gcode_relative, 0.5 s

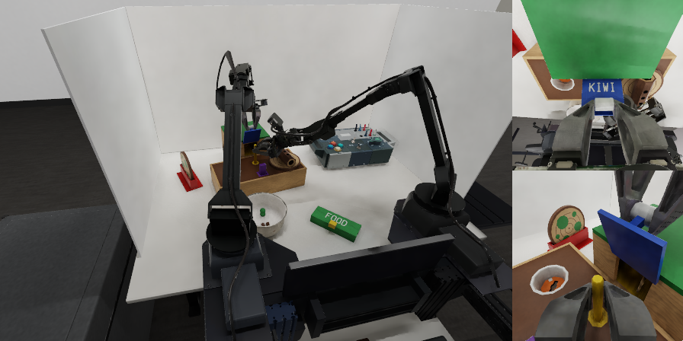R 418 146 152, 45 79 -42, 87 -50 -1, 11. L 468 154 229, -32 -5 -95, 13 -99 1, 23. Camera -402 323 664, 79 -17 -59, -21 -98 0

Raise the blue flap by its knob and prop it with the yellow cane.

T1 G91 G1 X0.4 Y-0.6 Z0.6 A-0.3 B0.0 C-0.1 S27.6
T2 G91 G1 X0.0 Y0.0 Z0.0 A0.0 B0.0 C0.0 S12.6
